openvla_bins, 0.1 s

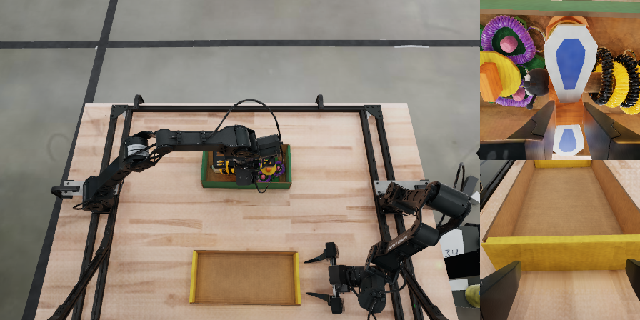R 201 344 949, -91 16 38, 1 -91 41, 80. L 17 6 1059, 7 17 98, -100 3 7, 20. Camera 1047, -1 -41 -91

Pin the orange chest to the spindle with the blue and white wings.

128 128 128 128 128 128 255 128 128 129 128 128 128 0
